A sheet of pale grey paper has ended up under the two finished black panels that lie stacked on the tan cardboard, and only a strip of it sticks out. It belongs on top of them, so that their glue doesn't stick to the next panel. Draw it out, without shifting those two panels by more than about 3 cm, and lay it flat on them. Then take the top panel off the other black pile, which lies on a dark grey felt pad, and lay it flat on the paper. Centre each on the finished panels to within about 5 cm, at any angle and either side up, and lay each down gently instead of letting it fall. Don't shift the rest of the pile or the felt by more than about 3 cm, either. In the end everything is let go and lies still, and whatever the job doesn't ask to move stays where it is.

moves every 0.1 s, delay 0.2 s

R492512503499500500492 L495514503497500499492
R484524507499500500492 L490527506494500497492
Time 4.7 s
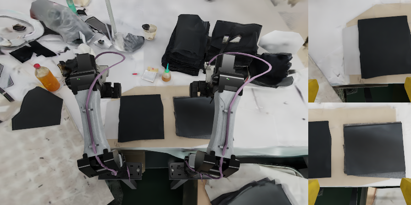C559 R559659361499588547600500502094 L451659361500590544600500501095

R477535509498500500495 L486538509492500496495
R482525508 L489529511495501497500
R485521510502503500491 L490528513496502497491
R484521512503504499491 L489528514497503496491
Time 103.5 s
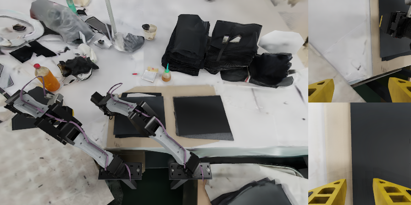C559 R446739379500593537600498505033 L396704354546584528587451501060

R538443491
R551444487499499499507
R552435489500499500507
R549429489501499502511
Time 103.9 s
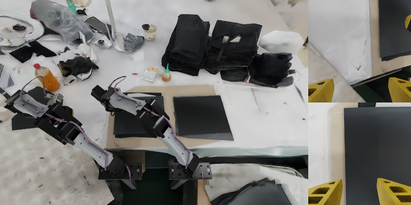C559 R456722376501593537600497505043 L396704354546584528587451501060

R549429487500498502507
R551435484499498501510
R553440482497498499507
R539461484497498499500
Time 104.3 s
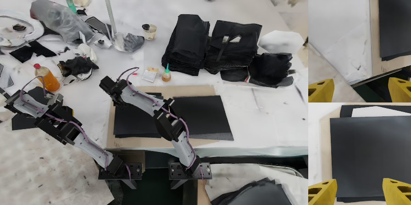C559 R469700375498591541600500504056 L396704354546584528587451501060

R524480487496497499500
R511493490496497499500
R506498493496497500500
R504497494497497501500
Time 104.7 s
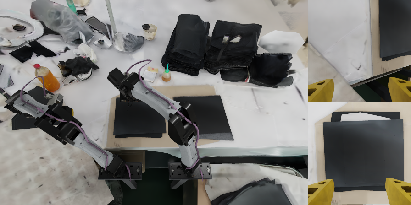C559 R478690372499591540600499503059 L396704354546584528587451501060

R503497495498498501500
R503496497
R504496498
R503496499
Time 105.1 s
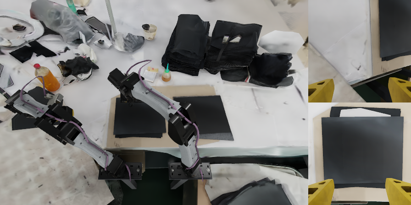C559 R478691371499593538600499505059 L396704354546584528587451501060

R502496499
R501497500
R500500500
hold
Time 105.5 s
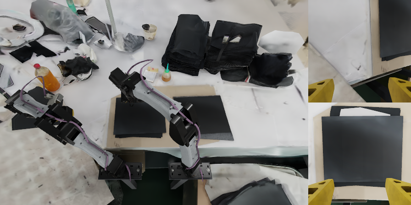C559 R479690371498593538600500506059 L396704354546584528587451501060

hold
hold
hold
hold
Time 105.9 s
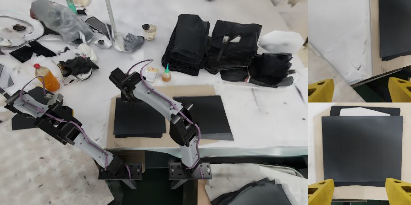C559 R479690371498593538600500506059 L396704354546584528587451501060

hold
hold
hold
hold
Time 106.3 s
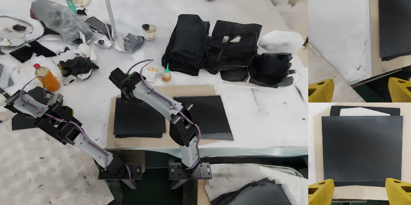C559 R479690371498593538600500506059 L396704354546584528587451501060

hold
hold
hold
hold
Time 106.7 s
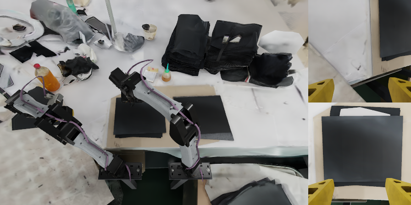C559 R479690371498593538600500506059 L396704354546584528587451501060

done
